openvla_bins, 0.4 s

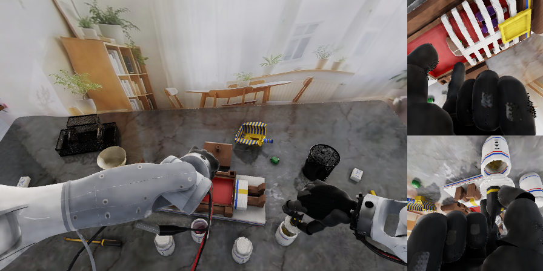R 223 207 595, -44 73 53, 40 68 -61, 16, tips -8 -136 214, 2 -153 194, -6 -114 116, 1 -118 100, 4 -112 83. L 7 141 697, 20 80 56, -1 -57 82, 32, tips -17 147 196, -8 180 189, -14 134 98, -5 130 90, 3 129 80. Camera 711, -2 -66 -75

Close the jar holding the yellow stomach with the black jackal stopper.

128 129 129 128 128 128 0 128 128 128 128 128 128 128 128 128 128 128 128 128 128 128 128 128 128 128 128 128 85 128 128 128 128 128 128 128 128 128 128 128 128 128 128 128
